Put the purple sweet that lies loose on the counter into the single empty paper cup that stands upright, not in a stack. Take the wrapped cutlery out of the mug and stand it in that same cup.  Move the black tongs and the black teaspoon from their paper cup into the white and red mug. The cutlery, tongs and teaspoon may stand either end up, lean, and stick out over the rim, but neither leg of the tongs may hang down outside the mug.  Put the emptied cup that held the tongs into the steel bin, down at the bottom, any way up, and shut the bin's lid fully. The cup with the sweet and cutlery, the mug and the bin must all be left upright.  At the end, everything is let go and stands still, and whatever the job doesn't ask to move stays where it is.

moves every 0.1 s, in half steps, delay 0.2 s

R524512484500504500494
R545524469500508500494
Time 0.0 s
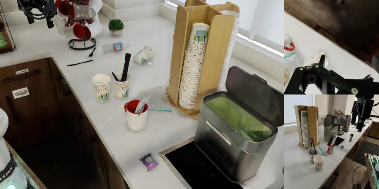C538 R414584456502600501410501544084e378519340

R553526465500508500500
R567530457501510498500
R571532451502510497500
R576536447502510497500
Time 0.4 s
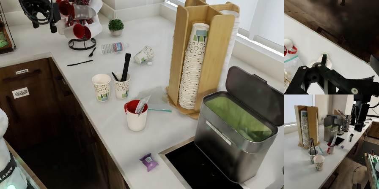C538 R419588453500600500412500548078e378520340

R577538442502510497500
R577540442502510497500
R576540444502510497500
R576542444502510497500
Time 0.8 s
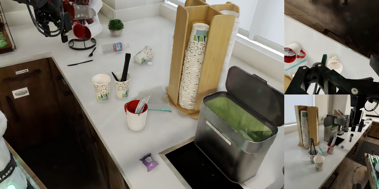C538 R429593447500600500415500553078e377520339

R576542444502510497500
R575542445502508497500
R575544445502508497500
R572544446501510498500
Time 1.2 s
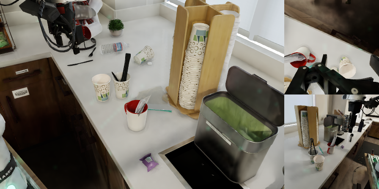C538 R440600439500600500419500559078e377520338

R572546446501510498500
R573546449501510498500
R574550450501510498500
R575552453501510498500
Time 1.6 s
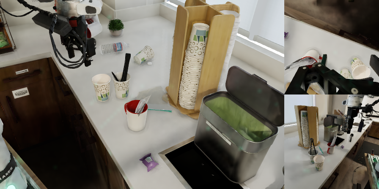C538 R451607431500600500423500564078e377520339

R575554453499510497500
R575554453498510499500
R575554453498508499500
R575556453498508499500
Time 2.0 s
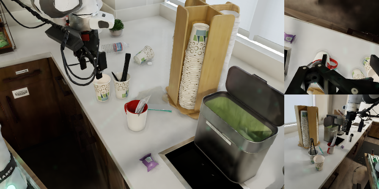C538 R461615424501600501427500569078e379519341

R575558453498510499500
R574558454498510499500
R572558453498510499500
R574560454498510499500
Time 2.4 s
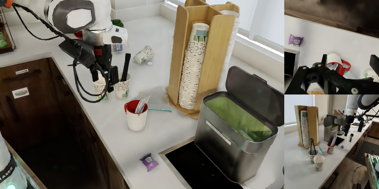C538 R470622418501600501431500572078e382518345

R572560453498510499500
R572562453498510499500
R572562453497508501500
R573562456497508501500
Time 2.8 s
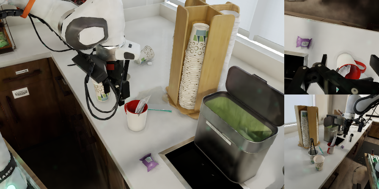C538 R481632411501600501437500577078e390516350

R575562455497508501500
R579562458498510499500
R578562459498510499500
R578564459499510502500
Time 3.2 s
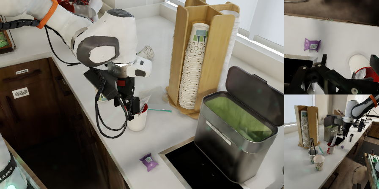C538 R488640405500600501440500580078e397516355

R578566462499510502500
R577564464499510502500
R560548476500508500500
R555542480500506500500
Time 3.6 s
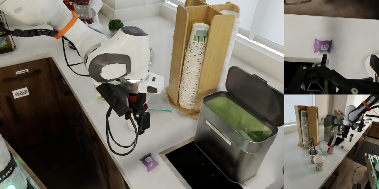C538 R498651398501600500446501584078e408517362

R548536483502506501500
R547532482502506501500
R544528483
R540524485501504498500
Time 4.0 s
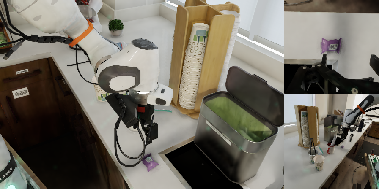C538 R504658394500600499449501586078e416519367

R536520487
R531518489501504498500
R528514489
R527512491
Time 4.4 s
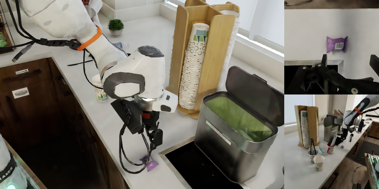C538 R508662392500600499451501587078e421521369

R527512491
R527512491502502501500
R524510492
R522506495
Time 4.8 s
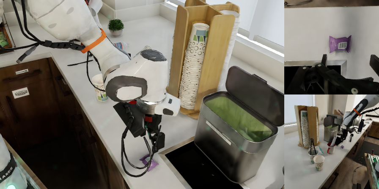C538 R510664391500600499452501588078e423522370

R518502497
R515500498
R513498499
R513498499
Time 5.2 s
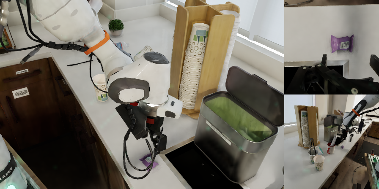C538 R511665390500600499453501588078e425523371

R511498498
R507500497
hold
hold
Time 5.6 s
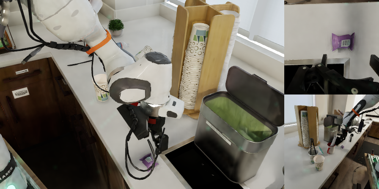C538 R513665390500600499453501588078e426523371

hold
hold
hold
hold
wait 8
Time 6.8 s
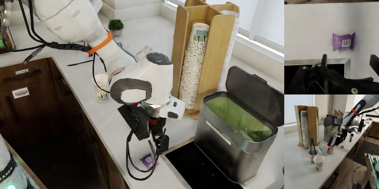C538 R513665390500600499453500588078e426523372

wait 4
R499528502501504498500
R501558503
R501574503501506498500
R502596501
R503606499
R507604497
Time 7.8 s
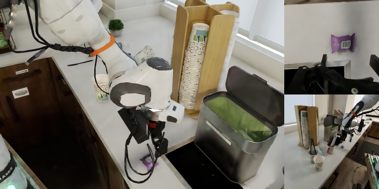C538 R512670390499600501455499589078e429525374

R509584496
R512564496
R515542498
R514530500
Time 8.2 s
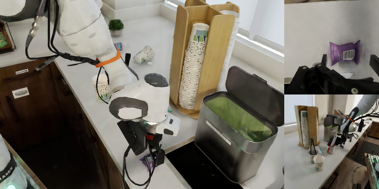C538 R511683390499600500456499590078e437530378

R514520500
R512514500
R510510499
R510510499
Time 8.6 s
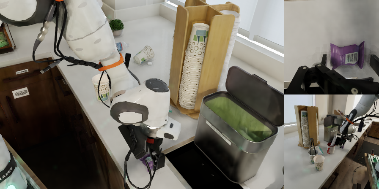C538 R512686390499600500456499590078e440533380

R510510499
R508510498
R507510497499502497460
R504508498498502499460
R503504499498502499460
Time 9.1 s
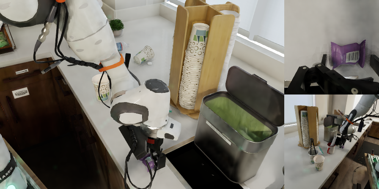C538 R513687390500600500456500590078e440533380

R502500501500502500460
R496504502500500500460
R496502502500500500460
R496502502500500500460
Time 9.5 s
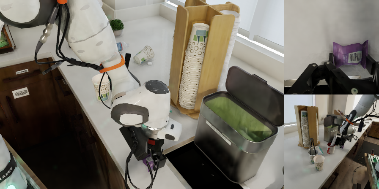C538 R514687390501600500456500590056e441534380

R494502501
R496502500
R496502500
R496502500
R494476501
R494448501
R480416513499502497490
R465386525502502494490
R434372544504504490490
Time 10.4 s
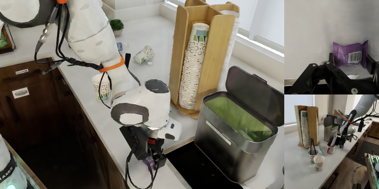C538 R514686391501600500456500590056e439533379

R410368557507504485490
R391372564508506484490
R386378565507506481490
R386382565509506478490
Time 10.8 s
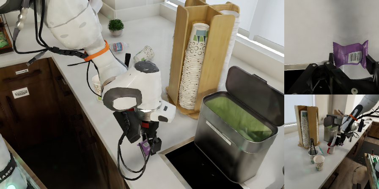C538 R509672398507600501457502590056e428525375

R387386563509506478490
R390390565512506477490
R392394569512506477490
R406408563511506479490
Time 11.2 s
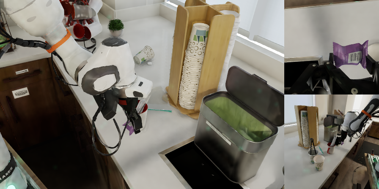C538 R495658410517598504459504591056e410518365

R417422556508506479490
R429436545506506480490
R437446543505508482490
R443454545505508482490
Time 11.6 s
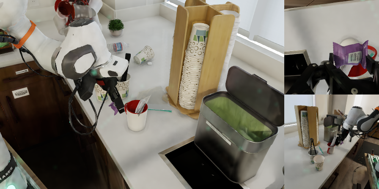C538 R481646424527596509461502592056e394516357

R448458548505506482490
R452464553503506481490
R455468557504506479490
R457472560506506480490
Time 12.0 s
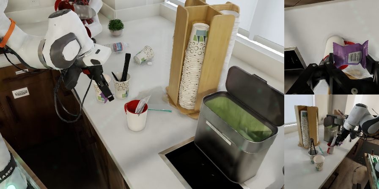C538 R472641434535593512463502593056e386516356

R464478565506506480490
R470482571506508480490
R476484575506508480490
R479490582506506480490
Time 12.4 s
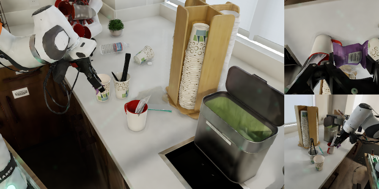C538 R464639444541590514465502594056e381517358

R483498586506506483490
R485504587506506483490
R487508591507506485490
R489510592505506484490e567498559
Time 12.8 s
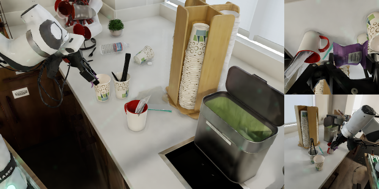C538 R456639457551585516467502594056e379517365

R493510590505506484490e587498553
R502504568503506488490
R505504563505506489490
R509504557505506489490
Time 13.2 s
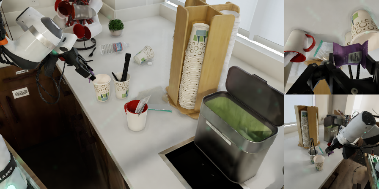C538 R452641468556581518468502595056e383518373

R506502554505506489490
R507500545504506490490
R510500540501504491490
R515498533501504491490
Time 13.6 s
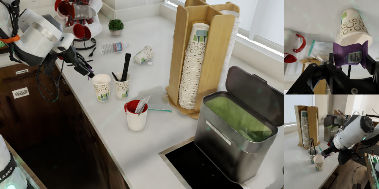C538 R449644477559578519469500595056e395518377

R515498528501504491490
R515496526502504489490
R513496525502502489490
R511494524502502489490
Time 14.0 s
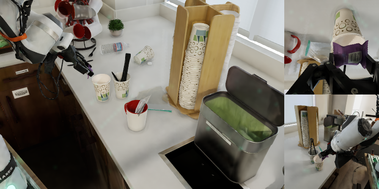C538 R448645481560578519470500595056e403519380

R511494524502502489490
R513492520502502489490
R515490514501502491490
R516490508499502490490
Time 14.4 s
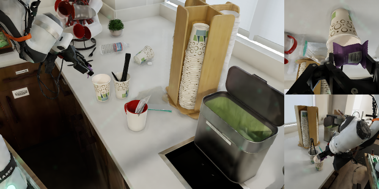C538 R447646484561577520470499596056e408520381

R518488505499502490490
R519486503500502488490
R519486503500502488490
R515488502501502491490
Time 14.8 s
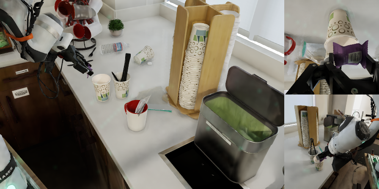C538 R447646485561577519471499596056e410521382

R511492502
R507498500
R506500499
hold
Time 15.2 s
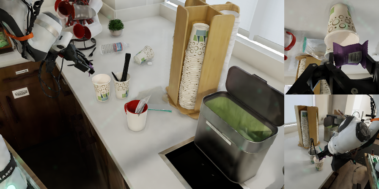C538 R448644486564574519471500596056e410521382

hold
hold
hold
R527508505
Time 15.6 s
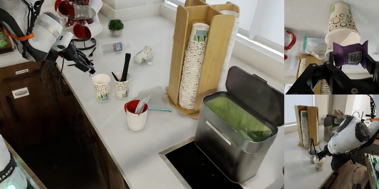C538 R449644486565574519472500596056e410521383

R556518512
R564522515
R551544513
R530560512
R511568509
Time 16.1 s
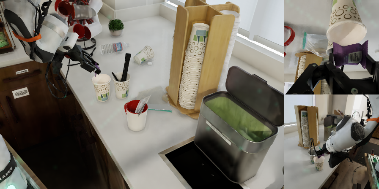C538 R456645486566573519471500596056e415522384

R499568509
R496556510
R496544510
R498524511501500503514
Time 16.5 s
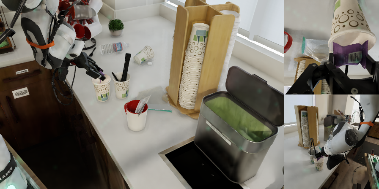C538 R459655486565574519471501596056e424527387

R499510509499500502507
R500500507500500500507
R500496504
hold
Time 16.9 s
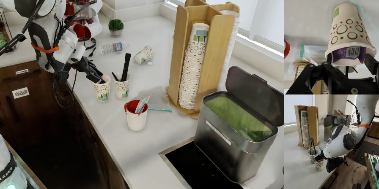C538 R459659487564574519472500596062e429530389

hold
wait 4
R496466491497496501491
R494432484493492503491
R503426469482482505494
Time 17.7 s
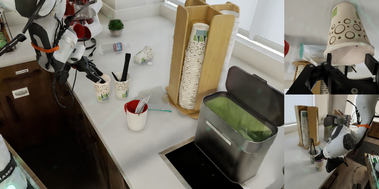C538 R459659488564574519472500596061e428529389

R517428454474472507500
R531446437468464506500
R539462427464460508500
R538472425463458510500
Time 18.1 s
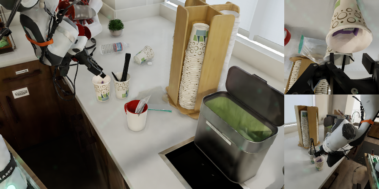C538 R460650487560578518463506593054e422525385

R536474428465458511500
R537474431468456510500
R536472433469456509500
R537472434471454508500
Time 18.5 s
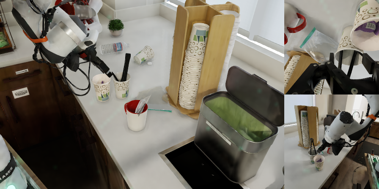C538 R467646479551585515444519581054e414521379

R537472434471454508500
R540472433474452507500
R542472434474452507500
R542472437476452508500
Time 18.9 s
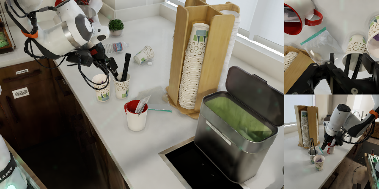C538 R472643471541590512426525562054e406519377

R540474440477452509500
R538476439476452511500
R537476438477452514500
R536472443479452515500
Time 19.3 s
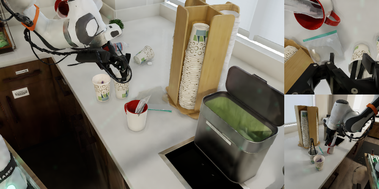C538 R480639463533594511412526539054e402518375

R538470448480450516500
R538470451482450517500
R538470451484450518500
R539472454485450519500
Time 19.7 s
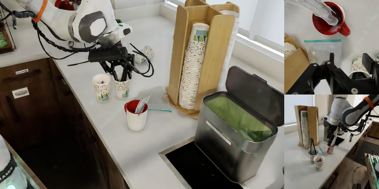C538 R486636454523597507403522513054e401517374

R538472455488450519500
R527482472495464516500
R524486477497468517500
R522490481497470517500
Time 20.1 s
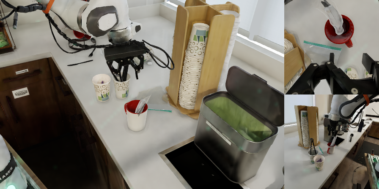C538 R492632446515599503402515488054e403517372

R523490479497470517500
R521492485499478513500
R519494488500482512500
R516494489501484510500
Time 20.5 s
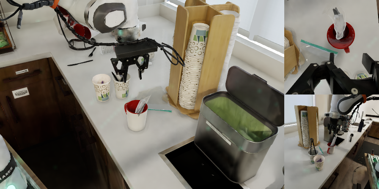C538 R495630443509600501404509472054e405517372

R516494489501484510500
R517492487501486510500
R517492487501486510500
R517492487502486511500
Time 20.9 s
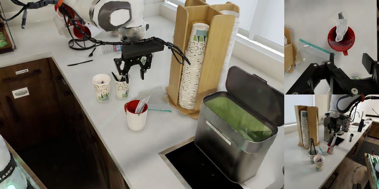C538 R497629441506600500407505464054e407518372

R514494492502490511500
R510498495502494508500
R507500500503496507500
R504500500504498505500
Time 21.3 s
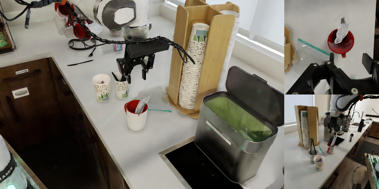C538 R499628439503600499409502458054e408518372

R504500500
R504498500
R504498500
hold
